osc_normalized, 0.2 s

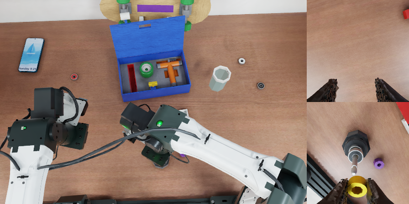R 165 2 157, 0 1 -100, 85 -53 0, 18. L 218 243 171, 24 -6 -97, -24 -97 0, 42. Camera 23 20 891, 37 0 -93, -3 -100 -1

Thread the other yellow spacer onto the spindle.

[-0.014, -0.005, -0.035, 0.003, -0.002, 0.000, 1.00, 0.000, 0.000, 0.000, 0.000, 0.000, 0.000, 0.09]
